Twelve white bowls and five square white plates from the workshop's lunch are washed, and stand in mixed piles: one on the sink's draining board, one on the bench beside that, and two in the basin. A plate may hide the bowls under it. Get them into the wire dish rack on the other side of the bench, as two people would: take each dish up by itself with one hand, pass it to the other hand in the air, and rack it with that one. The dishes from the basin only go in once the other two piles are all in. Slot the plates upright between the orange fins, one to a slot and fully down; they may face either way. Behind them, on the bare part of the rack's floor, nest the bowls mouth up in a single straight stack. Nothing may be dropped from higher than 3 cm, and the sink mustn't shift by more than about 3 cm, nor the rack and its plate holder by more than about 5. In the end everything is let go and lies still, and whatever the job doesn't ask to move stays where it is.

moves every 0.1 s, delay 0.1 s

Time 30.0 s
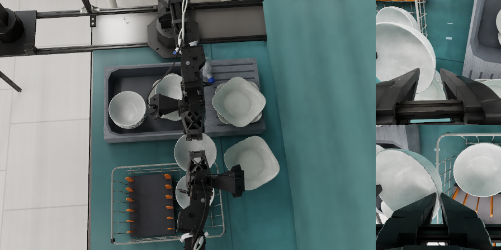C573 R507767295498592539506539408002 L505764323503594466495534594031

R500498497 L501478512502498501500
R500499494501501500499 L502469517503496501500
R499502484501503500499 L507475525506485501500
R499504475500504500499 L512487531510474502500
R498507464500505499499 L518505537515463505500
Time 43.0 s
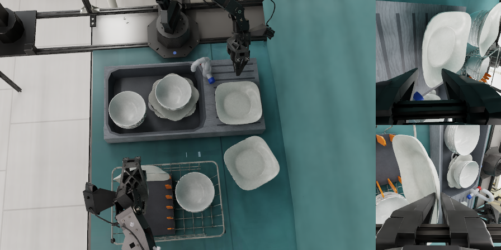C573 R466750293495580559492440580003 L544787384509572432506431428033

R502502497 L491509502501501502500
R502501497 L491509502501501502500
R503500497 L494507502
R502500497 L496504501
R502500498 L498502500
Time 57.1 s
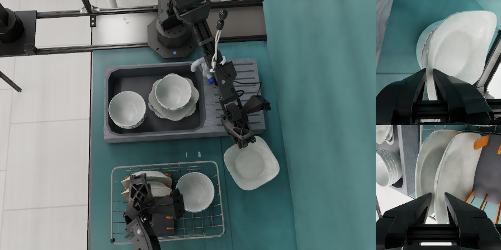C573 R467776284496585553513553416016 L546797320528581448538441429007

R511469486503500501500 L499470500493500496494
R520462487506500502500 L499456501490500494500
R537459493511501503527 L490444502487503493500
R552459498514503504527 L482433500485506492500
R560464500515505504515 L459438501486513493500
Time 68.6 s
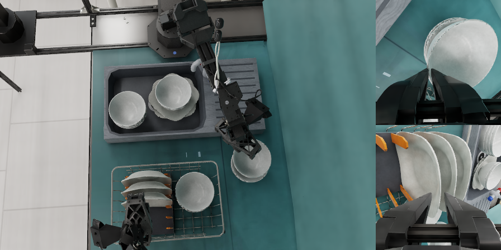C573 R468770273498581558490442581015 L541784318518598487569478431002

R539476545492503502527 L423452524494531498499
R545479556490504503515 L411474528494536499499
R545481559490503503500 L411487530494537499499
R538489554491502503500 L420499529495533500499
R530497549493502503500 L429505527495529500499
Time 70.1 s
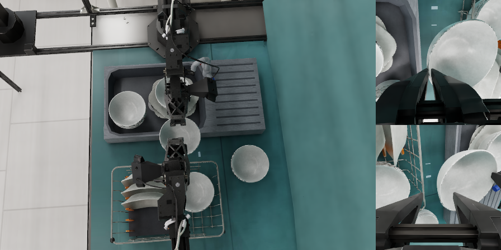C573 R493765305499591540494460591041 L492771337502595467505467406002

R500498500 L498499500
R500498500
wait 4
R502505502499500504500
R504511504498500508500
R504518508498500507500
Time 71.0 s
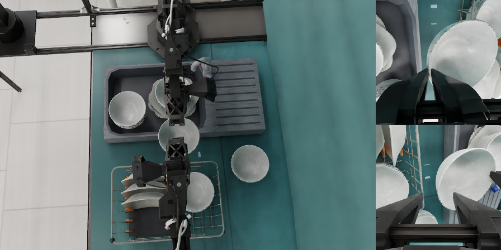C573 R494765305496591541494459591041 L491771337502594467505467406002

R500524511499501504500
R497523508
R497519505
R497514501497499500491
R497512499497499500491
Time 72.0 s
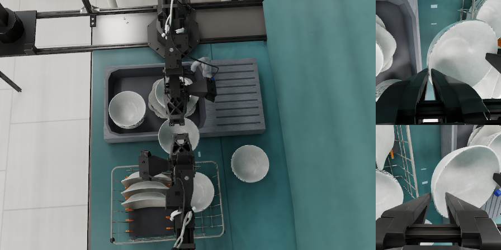C573 R495771309493591541497459591015 L491771337502594467505467406002

R498504499499500500488
R498503499
R498503499
R498502499
hold
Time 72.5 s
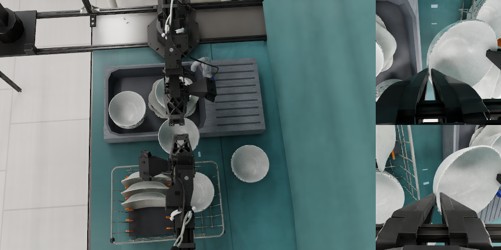C573 R495772309493591541497459591002 L491771337502595467505467406002

hold
L500499500500500500533
L500497500500500500533
L500492503500500500523
R502496502 L500487504500500500505
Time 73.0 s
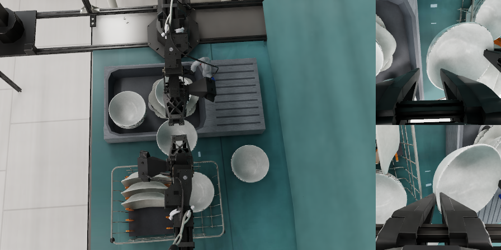C573 R494774308492592539496461592002 L491771337502594467504467406031

R504495498 L502478507500498500500
R506493494501499500500 L505472509501497500500
R511488483502497499500 L519483502501491500500
R515483473502497499500 L532497494502484500500
R522480460503496499500 L550518484503477501500
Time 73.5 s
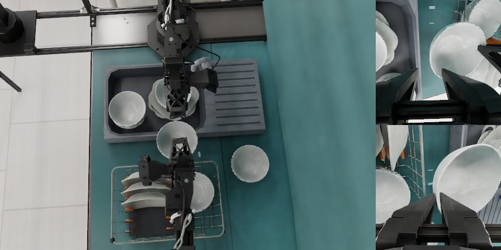C573 R495773305492592538493461592002 L494762339504594466509466406033

R525480451503495499500 L560534477504473501500
R528488444503494498500 L567542473504470501500
R528496441502494498500 L569543472503469501500
R526510443502494498500 L568546472503470501500
R524521447502495499500 L568548472503470501500
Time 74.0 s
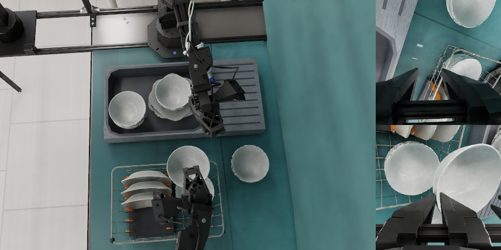C573 R506768282492591540480459589002 L519775327515595473548469418033

R517530462501497500500 L558546476503475501500
R511533474500499501500 L548545481502481501500
R505527488 L531536488502489500500
R502520495 L519527493501493500500
R502511499 L509515498501497500500
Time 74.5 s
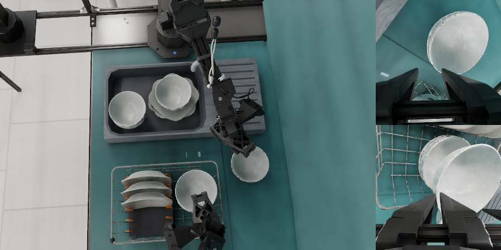C573 R511779268491591541475458587002 L539792317521596480570471434033

R502506500 L505507500
R502503500 L505503502
R501502500 L505503503
R501502500 L504503503
R501502500 L505503503
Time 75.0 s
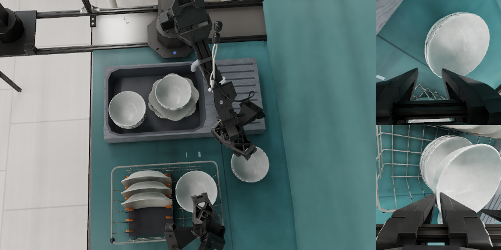C573 R512780268491591541475458587002 L540794316521596481570471435033

L504502502
L502502502
hold
hold
hold
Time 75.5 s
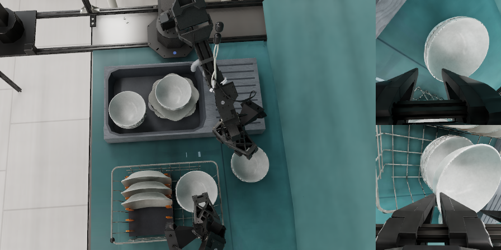C573 R512781268490591541476458588002 L541795317521596481571472436033

R498506501500502501500 L501506502501499502500
R495512501500503502500 L502511504502499503500
R493522501499504503500 L503516501
R491528502499504504500 L504517498
R493527502499503503500 L503513497
R495522501 L501508497
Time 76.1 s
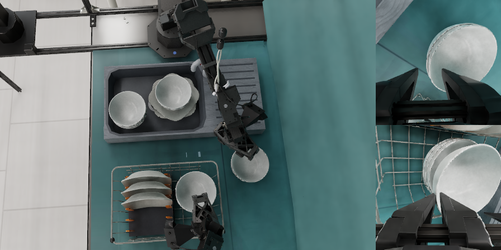C573 R510789268489591541482458589002 L542800318519597484573475436033

R497514500 L501503497499501500492
R497509499 L500501498499501500492
R497504500 L500500499499501500488
R498502500 L499500499500501500492
R497501500500499500517 L500500500500501500488
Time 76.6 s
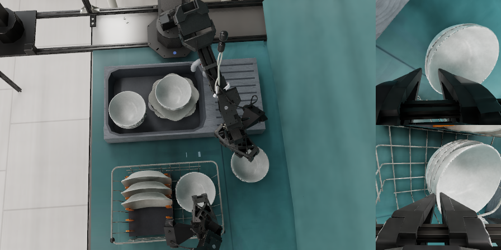C573 R510794268489591541484458589002 L543802317519597483573474437021

R498501500500499500517 L500500500500501500492
R498501499500499500512 L499500500500501500484
R497501499 L499500500500501500488
R498500498
R499497497
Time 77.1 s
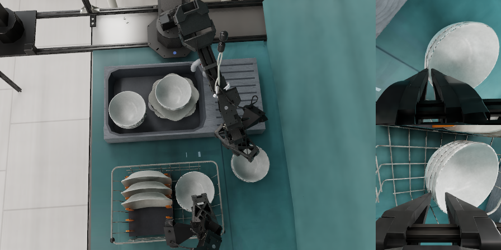C573 R510794269489591541484458589017 L543802317519597483572474436002

R501489494 L500494501
R503483492 L499488500
R504470495 L499471500
R506460500501502499500 L500454499
R503451513501504498525 L493433498497504499499
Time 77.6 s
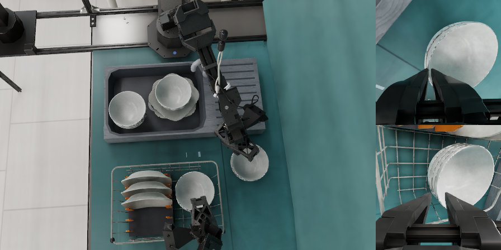C573 R509788266488591540483458589017 L542800318518597486572477435002

R501446524500506498525 L487417497495508498499
R497443533500505497514 L469418500494519497499
R496443536500505497500 L453425501494527497499
R495449537501505497500 L435442502493536497499
R496454536501505497500 L424458506494540498499
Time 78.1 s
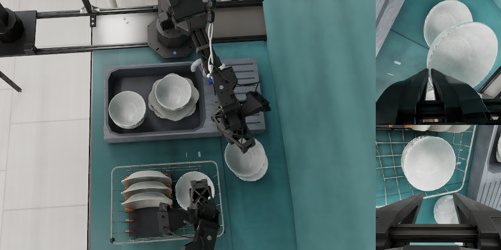C573 R508765277494591540490459591042 L533773320515597479554474420002

R497468533501504497500 L430475507494537499499
R498480530501503497500 L438485507495532499499
R499492522 L457492505496522499499
R500499514 L470495504496515500499
R501498508 L484495502497508500499
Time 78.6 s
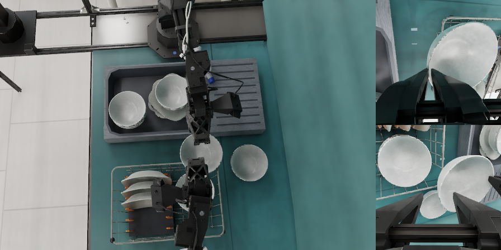C573 R507757289498592540493460592042 L507765323504595470509469405002

R501496505 L492495500498503500499
R501495503 L495495500
R501495503 L495494500
R501495503 L496494500
R501496502 L496494500
R500497501 L496496500
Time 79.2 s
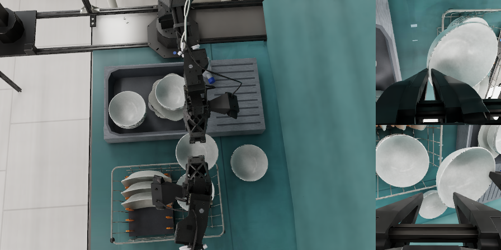C573 R507757290499591540493460591042 L506765323502595469506468405002

R500498501 L496498499
L498499499
hold
hold
hold
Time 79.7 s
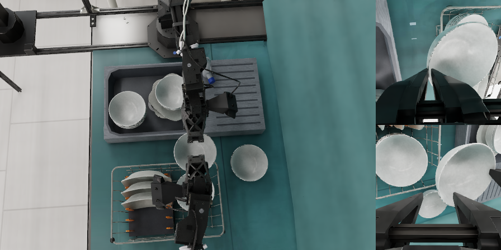C573 R507757290499591541493459591042 L505764323502595468505468406002

R499506502500500502500
R499513504499500504500
R498522507498500503500
R500529509
R500525508
R499518505
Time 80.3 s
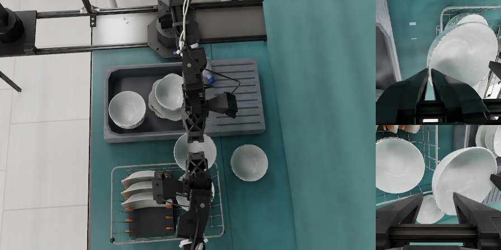C573 R507762294497591541495458591042 L505764323502595468505468406002

R499512501499500501491
R499508499499500501491
R499507498498500501484
R499507497498500501488
R500506497498500500483
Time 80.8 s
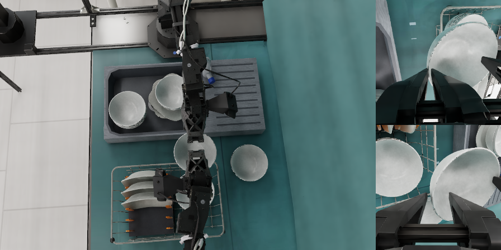C573 R507764296496591542495458591026 L505764323502595468505468406002

R500506497498500500488
R500505497499499500482
R500503498499500500487
hold
hold
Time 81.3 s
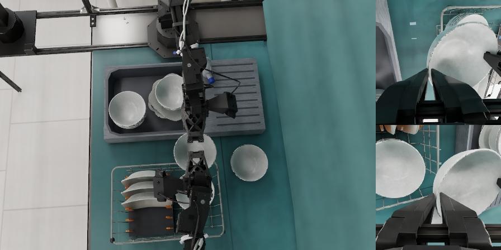C573 R506766295496591540495459591002 L505764323502595468505468405002

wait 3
L500499500500500500533
L500498501500500500533
L500493503500500500523
L500489504500500500505
R499499498 L501479507
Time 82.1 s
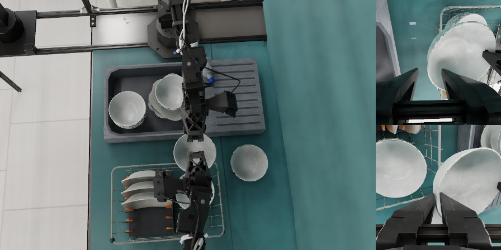C573 R507766295496592540495460592002 L504763323502594467505467406033

R499500494 L502473509500498500500
R499501485502502500499 L512484507501489500500
R499500477503504499499 L521500502502481500500
R500502467503505499499 L535525495502472500500
R499505460503505498500 L543544490503466500500
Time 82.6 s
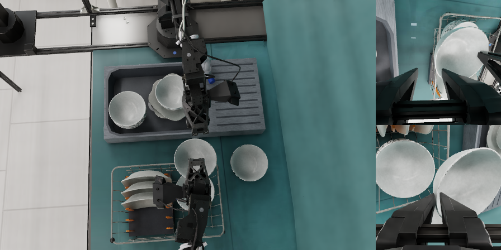C573 R507768288498592540498460592002 L508756325507594467520466408033

R499510457502506498500 L550561486504461501500
R498514457502506498500 L551569487506459501500
R499518467502504499499 L551573488506459502500
R499520476502502499500 L550570488505461501500
R500517488 L542561489503470501500
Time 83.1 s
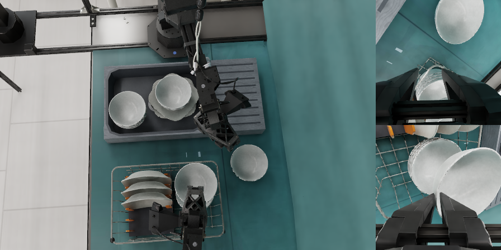C573 R506774271503591542505458591002 L527780318521595478571470436033

R500512495 L536555492503477500500
R500507500 L524540495502487500500
R499503501 L515530498502494500500
L509517500
L506510502
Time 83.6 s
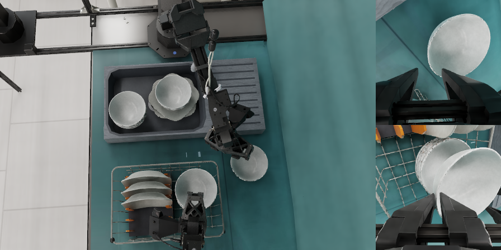C573 R506778268504590543505457590002 L537797314525596485585471456033

L505506502
L505505503
L505506503
L505506503
L504504502
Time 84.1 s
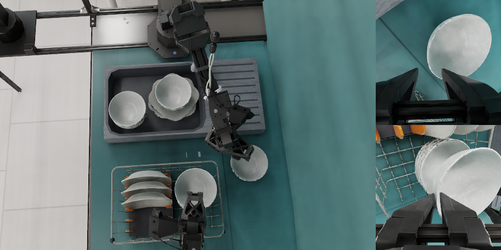C573 R506778269504590543505457590002 L538798314525596486585471456033

L502502501
hold
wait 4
R499506500 L500506503
R498512500499501501499 L500512506
R497522500 L501519505
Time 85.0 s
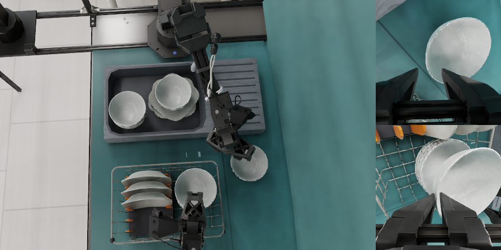C573 R506779269504590543505457590002 L539799314525596486586471457033

R496530500 L503522503
R497527501500500501500 L503519502
R499522501 L502516503
R500514500 L500510503502500501492
R500509499 L499507504502500501492
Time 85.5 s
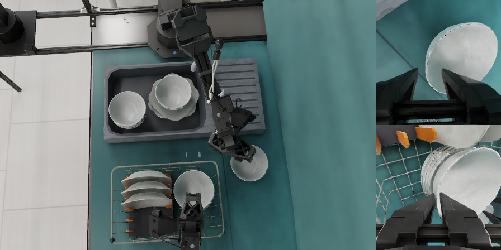C573 R504790269503591542506458591002 L541805314525596486586471457032

R500504500 L498504503501500500488
R500502500 L498502502501500500492
R501501500500500500517 L498503502501500500488
R501501500499500500517 L498503502501501500492
R501500500500500500512 L498503502501501501484
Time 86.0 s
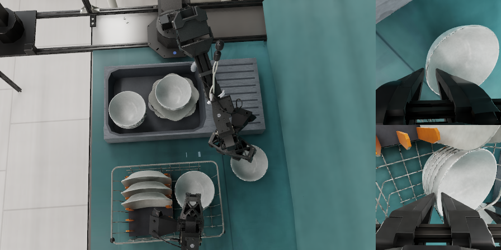C573 R504791269502591542506458590010 L541806314525596487586471457014

L498503502501500501488
R500498499 L498503501
R501497499 L498503501
R501490495 L498496501
R500483492 L498489501
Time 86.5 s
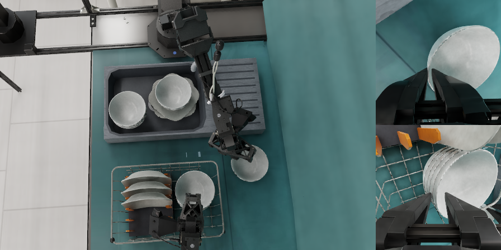C573 R504791268502591542506458591017 L541806314525596487586471457003

R501470496500500500500 L498471501
R502462499501499499500 L498452499499501500497
R503454511501497499526 L492431498498508499498
R504448522501496499526 L487412496495514497498
R505446531500495500514 L469410498493528497498
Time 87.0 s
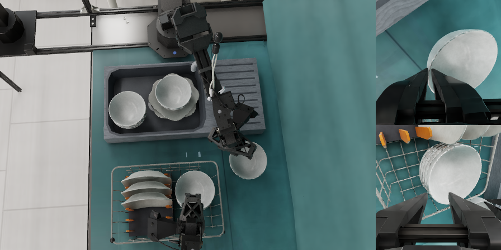C573 R504777269502591542503458591034 L539796318523597492584476452002

R505447536500495500500 L452417501493539497498
R506452537500495500500 L438434504493548498498
R504457536500495500500 L432451507494551499498
R504471532501497500500 L439468508494546499498
R503483528501498500500 L448477508494540500498
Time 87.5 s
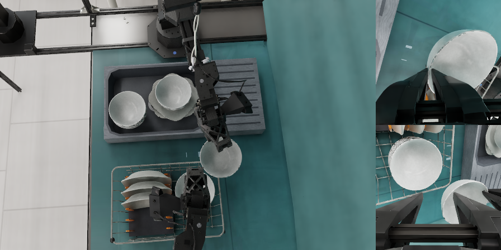C573 R506758284499592540496460591042 L518770320513596475538472412002

R502494520 L463484505494528500498
R501500513 L475489503495518500498
R501500506 L487489500496509500498
R501497503 L494489499496504499498
R501496501 L497490498497502499498
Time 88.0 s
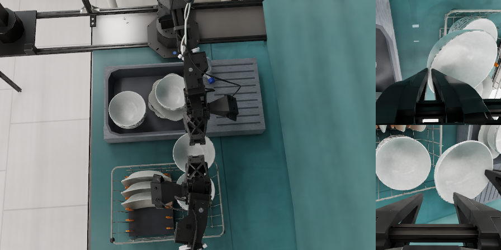C573 R507758290499592540494460591042 L506768323502595470507470405002

R501496501 L497490498497501499498
R501496501 L497490498497501499498
R501496501 L497489498497501499498
R501496501 L498491498497501499498
R501497501 L499493498
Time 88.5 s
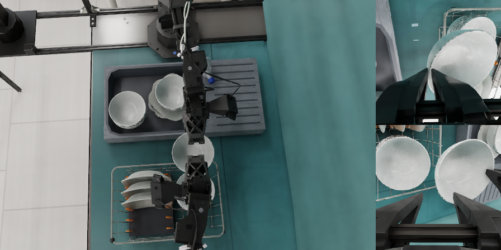C573 R507757290498592540494460591042 L505767323502595469506469405002

R501498500 L500496498
R500498500 L500498499
L500498499
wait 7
R496508501501499498500
R491515502502499496500
R491525505501499497500
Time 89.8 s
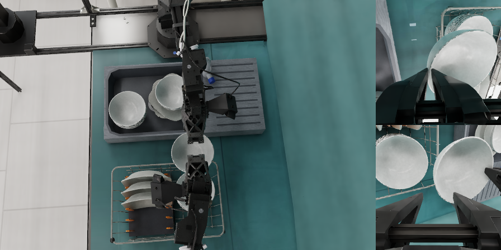C573 R507757291500591542494458590042 L505766323503595468505467406002

R494530509
R498526509
R500521507
R500515502497501500490
R499511500497501500490
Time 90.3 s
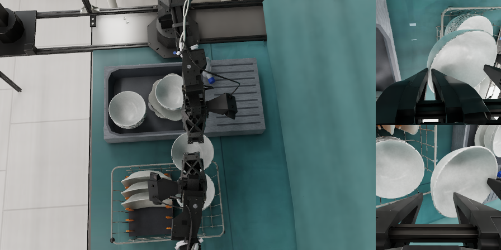C573 R505764295501590545492456589040 L505766323503595468505467406002

R499509498497501500484
R499508498498500500489
R498508498498500500483
R498508498498500500488
R499507498498500500482
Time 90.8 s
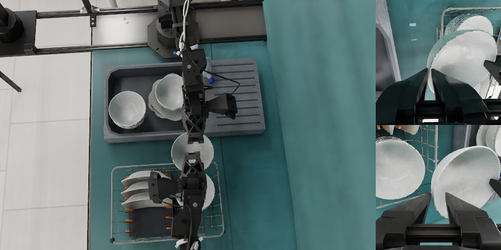C573 R505766295502590544492457590015 L505766323503595468505467406002

R500504499499500500488
R500502500
hold
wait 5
L500498500500500500532
L500496500500500500532
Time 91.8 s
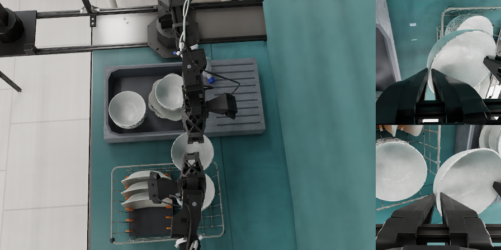C573 R505767295501591542492458590002 L505766323503594467505467406007

L500491504501500501523
R500497501 L499487507502500501505
R500497497 L496478515502503501500
R500497494 L494470521502506500500
R501498485501502501500 L480484532502520500500
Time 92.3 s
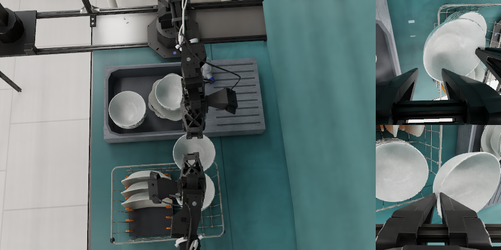C573 R505768294501591542492459591002 L504758325501594466503466406033

R502497477501504501500 L467502540503532500500
R502498466501505501500 L452526549505545500500
R504500458501506501500 L443541554507553500500
R504505455501507501500 L438550556507557499500
R505509455501507501500 L438551557507557499500
